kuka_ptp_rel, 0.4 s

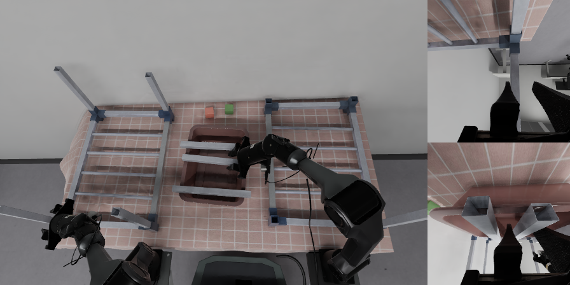R joints 31 109 -71 46 39 97, 320 14 102, 9 61 -78, -99 14 -1, 45. L joints 56 63 -23 93 22 71, 111 583 171, 16 85 -51, -98 18 0, 49. Camera 5 -2 941, 42 9 -90, 0 -100 -9

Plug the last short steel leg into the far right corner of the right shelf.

R: PTP_REL {A1 -0.18, A2 0.21, A3 -0.15, A4 0.20, A5 0.46, A6 -0.22}
R: GRIP(0.2)
L: GRIP(50.2)
